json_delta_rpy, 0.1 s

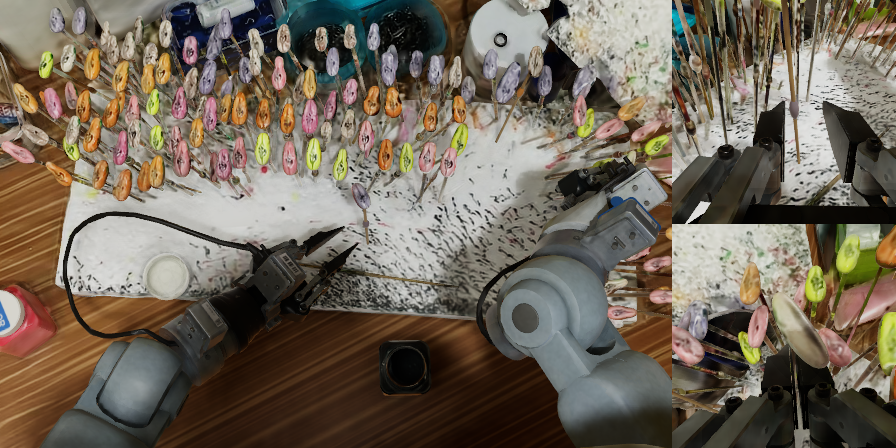R 413 -319 208, 63 -47 -62, -74 -61 -28, 3. L 363 -4 153, 55 -77 -32, -82 -58 0, 25. Camera 112 26 1210, 25 -2 -97, -8 -100 0

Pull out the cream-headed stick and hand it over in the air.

{"right": {"position": {"x": -1.1, "y": -0.6, "z": 3.0}, "grip": 0.00}, "left": {"grip": 0.25}}
